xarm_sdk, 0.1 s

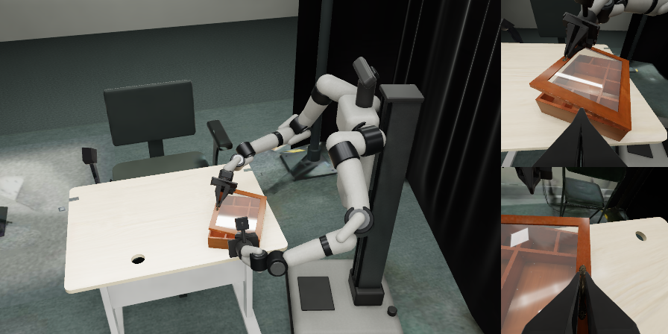R 550 78 109, 23 83 -51, 96 -11 24, 7. L 473 254 112, 20 -95 -25, -98 -21 1, 0. Base. Camera 450 1503 1254, -1 -83 -56, -100 2 0
right.set_servo_cartesian([550.0, 78.4, 109.3, 154.4, -55.5, 104.8])
right.set_gripper_position(64)
left.set_servo_cartesian([472.8, 254.4, 112.4, 177.0, -75.5, -74.9])
left.set_gripper_position(0)
base.move(0.0, 0.0, 0.0)

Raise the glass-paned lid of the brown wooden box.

right.set_servo_cartesian([553.0, 78.7, 99.0, 159.8, -56.3, 100.5])
right.set_gripper_position(0)
left.set_servo_cartesian([461.6, 257.5, 113.8, 175.2, -75.4, -73.0])
base.move(0.0, 0.0, 0.1)
